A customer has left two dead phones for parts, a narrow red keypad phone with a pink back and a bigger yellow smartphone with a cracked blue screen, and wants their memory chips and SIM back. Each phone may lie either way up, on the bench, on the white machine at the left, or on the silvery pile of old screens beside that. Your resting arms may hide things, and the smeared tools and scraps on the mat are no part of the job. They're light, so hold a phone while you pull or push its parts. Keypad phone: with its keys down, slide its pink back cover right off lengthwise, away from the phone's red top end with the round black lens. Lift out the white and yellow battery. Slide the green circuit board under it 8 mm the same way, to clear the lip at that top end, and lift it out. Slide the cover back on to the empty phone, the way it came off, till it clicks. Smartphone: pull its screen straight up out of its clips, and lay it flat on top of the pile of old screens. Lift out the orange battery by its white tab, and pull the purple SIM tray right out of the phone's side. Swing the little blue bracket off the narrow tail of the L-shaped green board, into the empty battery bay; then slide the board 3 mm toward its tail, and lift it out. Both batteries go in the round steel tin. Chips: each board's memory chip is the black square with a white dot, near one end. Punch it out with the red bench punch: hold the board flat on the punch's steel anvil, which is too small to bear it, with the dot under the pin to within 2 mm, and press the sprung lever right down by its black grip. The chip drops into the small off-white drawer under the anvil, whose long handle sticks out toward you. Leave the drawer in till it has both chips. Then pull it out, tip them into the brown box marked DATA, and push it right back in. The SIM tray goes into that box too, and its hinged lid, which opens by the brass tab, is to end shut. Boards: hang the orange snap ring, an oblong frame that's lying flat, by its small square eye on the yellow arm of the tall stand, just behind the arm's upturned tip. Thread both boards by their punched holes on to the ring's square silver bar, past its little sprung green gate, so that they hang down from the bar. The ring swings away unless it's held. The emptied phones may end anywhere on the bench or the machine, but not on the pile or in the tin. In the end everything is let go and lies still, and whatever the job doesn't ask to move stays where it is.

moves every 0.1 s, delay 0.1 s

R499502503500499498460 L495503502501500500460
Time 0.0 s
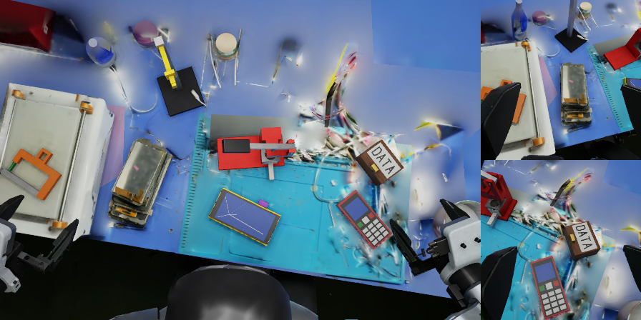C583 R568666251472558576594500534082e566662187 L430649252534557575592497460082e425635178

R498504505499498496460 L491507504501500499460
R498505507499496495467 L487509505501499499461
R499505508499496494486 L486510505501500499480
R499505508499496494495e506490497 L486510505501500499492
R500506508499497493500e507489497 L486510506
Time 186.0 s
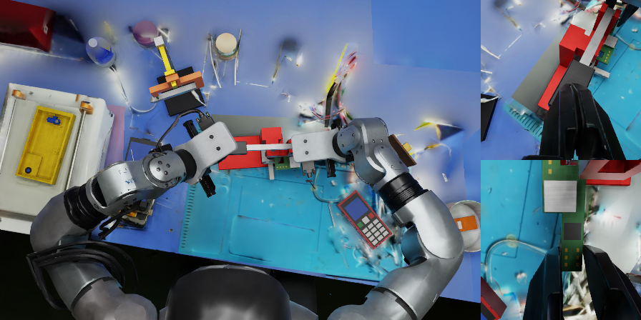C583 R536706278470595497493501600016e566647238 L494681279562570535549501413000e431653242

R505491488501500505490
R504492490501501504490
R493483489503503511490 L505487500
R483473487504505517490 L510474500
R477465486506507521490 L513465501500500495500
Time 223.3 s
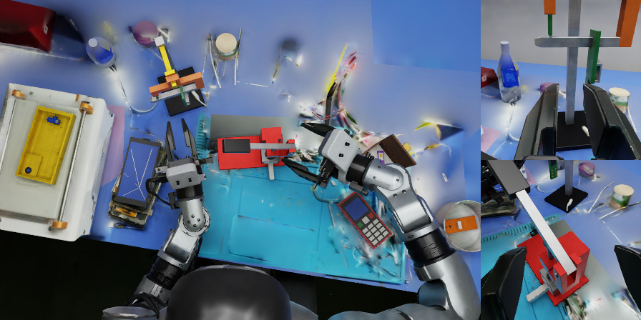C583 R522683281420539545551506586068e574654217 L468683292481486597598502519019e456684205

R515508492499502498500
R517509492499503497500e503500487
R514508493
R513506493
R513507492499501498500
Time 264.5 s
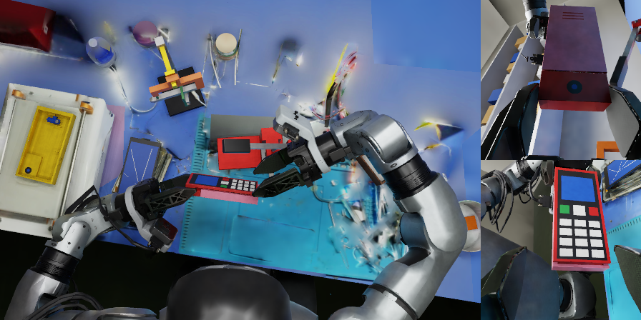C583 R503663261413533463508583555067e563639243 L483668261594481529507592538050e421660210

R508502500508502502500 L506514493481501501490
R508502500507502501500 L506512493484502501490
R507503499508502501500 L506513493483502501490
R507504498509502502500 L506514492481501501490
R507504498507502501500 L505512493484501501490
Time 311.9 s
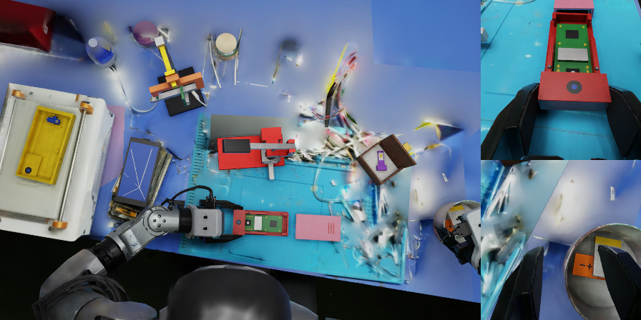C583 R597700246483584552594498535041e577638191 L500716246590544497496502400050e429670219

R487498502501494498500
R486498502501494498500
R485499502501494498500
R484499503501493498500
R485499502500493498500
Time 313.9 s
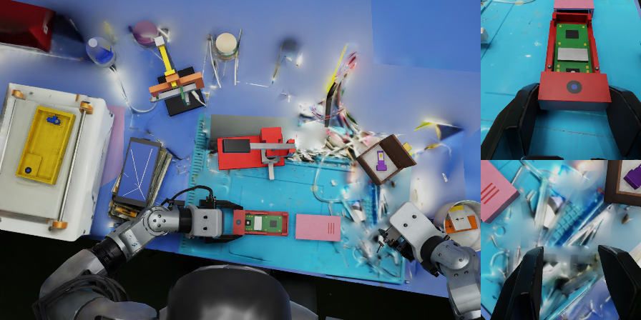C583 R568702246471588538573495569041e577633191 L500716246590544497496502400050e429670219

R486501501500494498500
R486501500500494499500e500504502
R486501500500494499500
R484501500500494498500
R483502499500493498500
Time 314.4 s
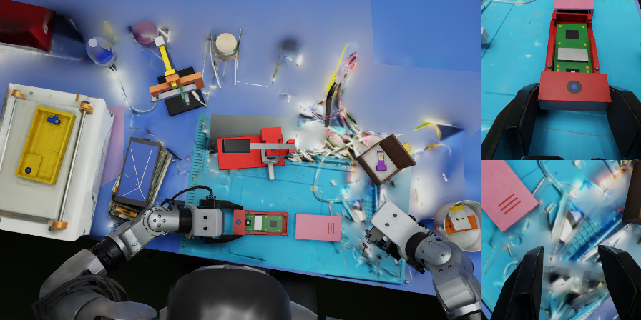C583 R561702246469589533566495575041e578633193 L500716246590544497496502400050e429670219

R483501500500493498500
R483501500500493499500
R486501500500494499500
R485502499500494499500
R484502499499494499500
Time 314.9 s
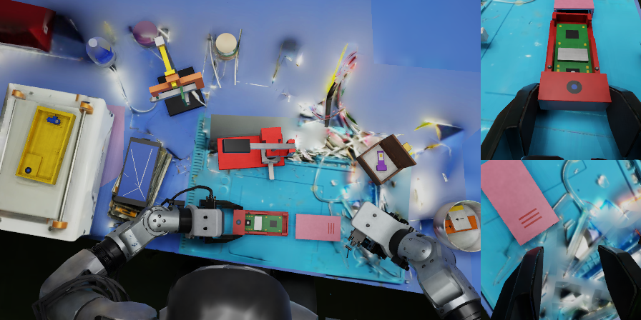C583 R555703246468590530558494581041e579633197 L500716246590544497496502400050e429670219

R482502499499493499500
R482502498499494499500
R482503497499494499500
R482503496498493499500
R485503496498494499500
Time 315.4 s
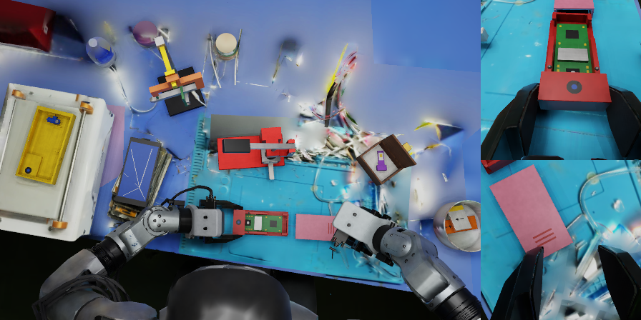C583 R547703247466591526549494587041e579635202 L500716246590544497496502400050e429670219

R485503496498494499500
R484503497499494499500
R482503498499493499500
R482503496499493499500
R482503496499493499500
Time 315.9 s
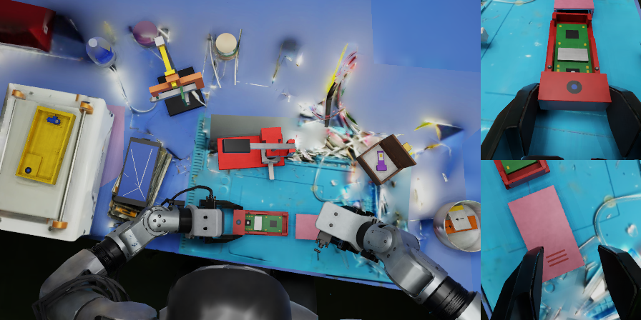C583 R540704247466592521541494591041e579640206 L500716246590544497496502400050e429670219

R482503496499492499500
R484502498499493499500
R484502498499493499500
R483502498499493499500
R482502498499493499500
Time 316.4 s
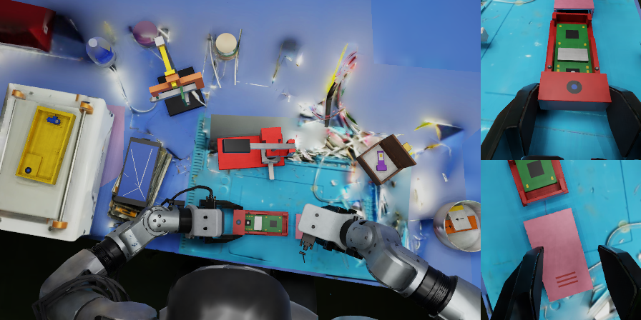C583 R533705246466593516532496595041e578645212 L500716246590544497496502400050e429670219

R481502497499492499500
R482502498499492499500
R483502498499493499500
R485501498499494499500
R489500499500495499500
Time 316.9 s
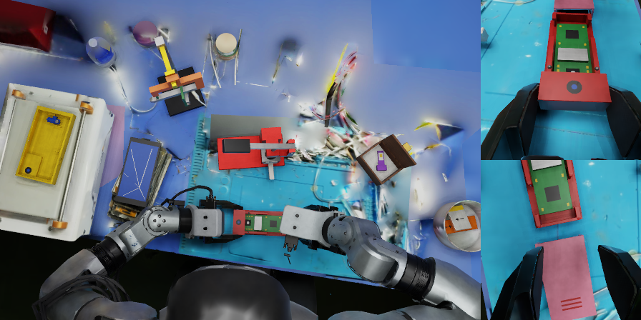C583 R526706245466594510523498597041e575651218 L500716246590544497496502400050e429670219

R489500500501495500500
R488500501501495500500
R486499501501495501500
R487499502501495500500
R489499501501496500500e494500514
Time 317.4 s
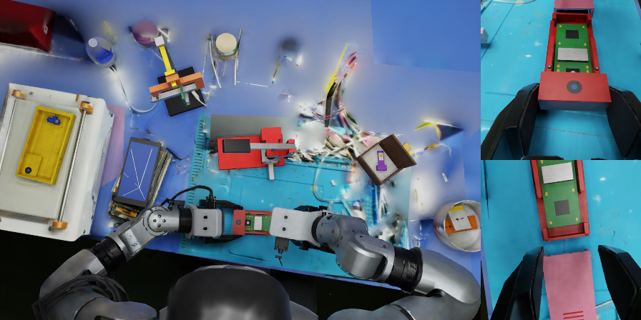C583 R523707245467594507518499598041e572653223 L500716246590544497496502400050e429670219

R489499502501496500500e494499514
R490500499500496500500
R490500499500497501500
R491499500500497501500
R491499501500497501500
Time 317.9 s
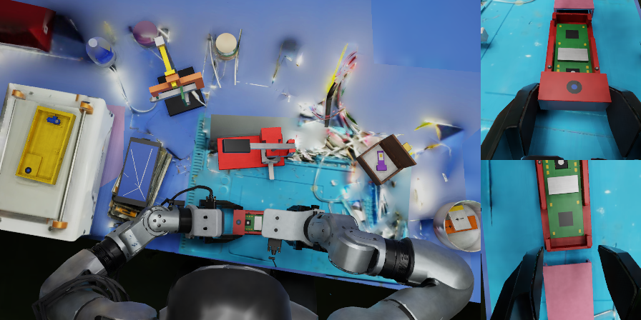C583 R520707245468594506514499599041e570654227 L500716246590544497496502400050e429670219

R490499502501497501500
R491499502501497501500
R491498502501497501500e495497510
R491498503501497501500e495496511
R490499500500497501500
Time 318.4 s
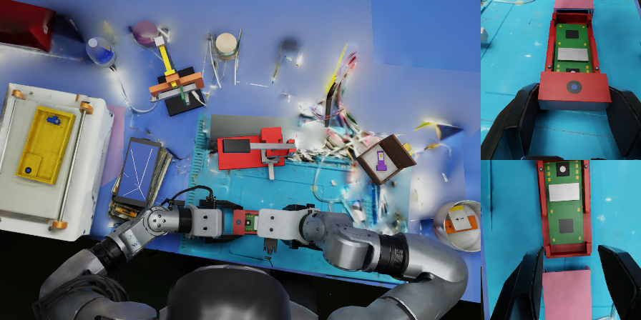C583 R518707245468595505511499599041e569654229 L500716246590544497496502400050e429670219

R491499500500497501500
R490498501501497501500
R491498502501497501500
R491498502501497501500
R493498503e497496508
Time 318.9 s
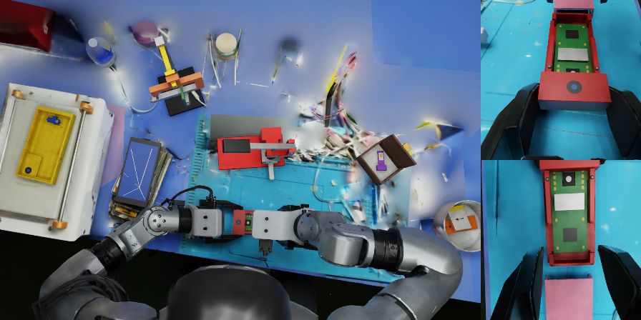C583 R516707245468595503509500600041e567654232 L500716246590544497496502400050e429670219

R494498502e498495506
R494498501
R495498501
R495497502
R495497503502498502500
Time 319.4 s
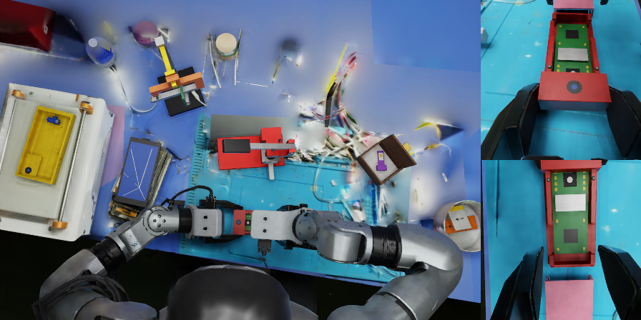C583 R516708245469595502508500600041e567653233 L500716246590544497496502400050e429670219

R494497503502498502500
R494497503502498502500
R494497503
R494497503
R494497503
R494497503
R494497503
R494497503
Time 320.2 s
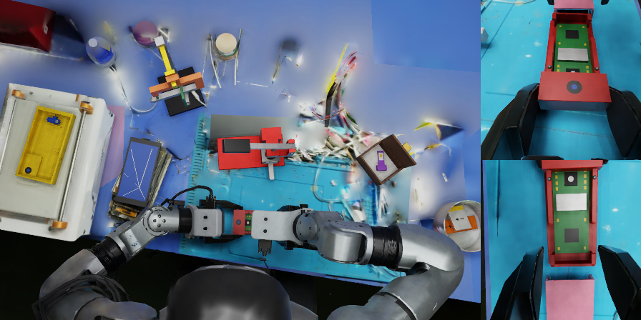C583 R516707244468595502508500600041e567653233 L500716246590544497496502400050e429670219

R495497503
R497498502
R498499501
R499499501
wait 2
R499503501
R498506501
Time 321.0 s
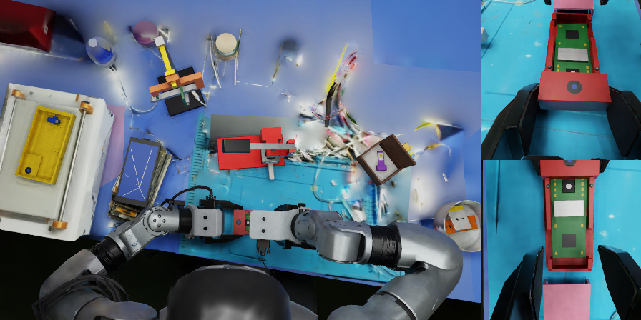C583 R515707245467594503506499600041e567653233 L500716246590544497496502400050e429670219

R498508501499500500500
R499508501
R499508501
R498507501
R498506500499499500500
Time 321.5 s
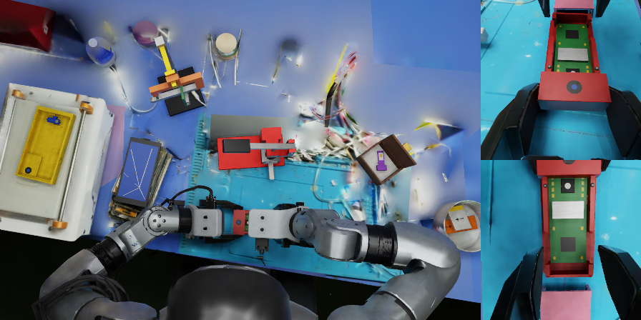C583 R515710245467595503506499600041e566653234 L500716246590544497496502400050e429670219

R499506500e499498503
R499505500
R499504499
R500505498
R499504499
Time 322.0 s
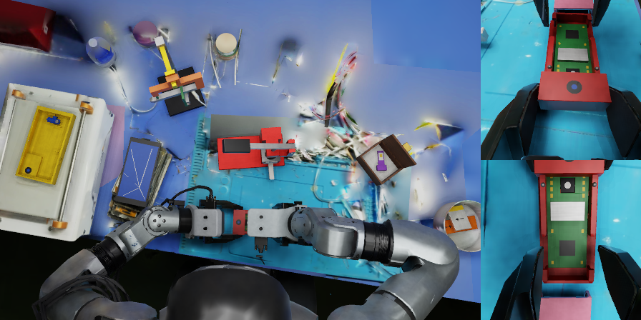C583 R514712246468595502505500600041e566653234 L500716246590544497496502400050e429670219

R500505500
R499505500
R499506500
R499506499
R500505500
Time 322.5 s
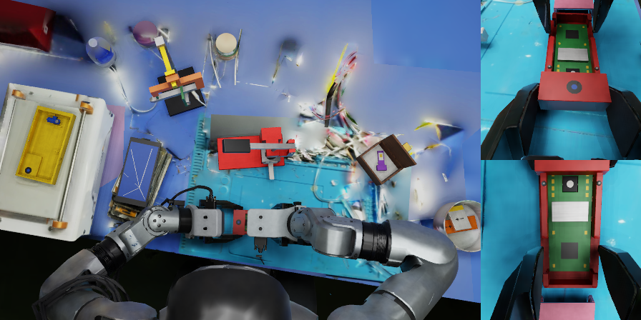C583 R514714245468595501505500600041e566654234 L500716246590544497496502400050e429670219

R500504500
R499503500
R500502500
hold
hold
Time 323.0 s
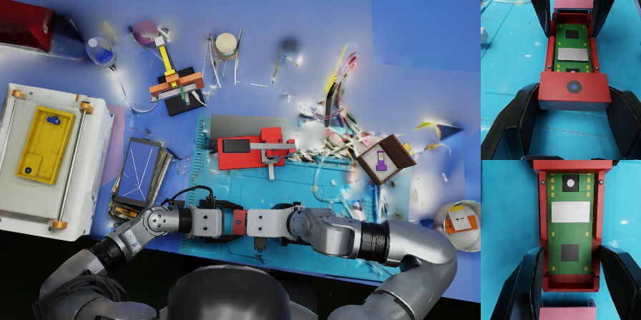C583 R514715246467594502505500600041e566654234 L500716246590544497496502400050e429670219

R501501500500500500477
R500501500500500500477
R500501500500500500485
R500501500500500500486
R500501500500500500486
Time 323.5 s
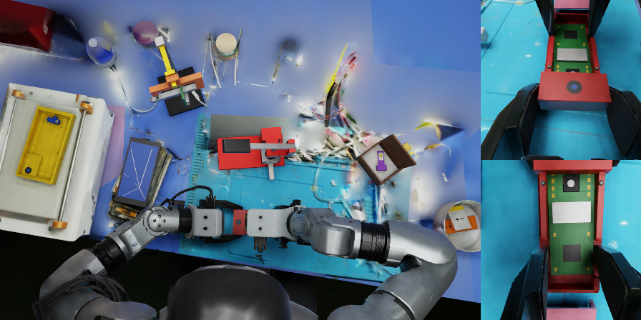C583 R514715246467594502505500600033e566654234 L500716246590544498496502400050e429670219

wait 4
R502500499
R504500499
R505500500
R506500499
R508500500
R509500499
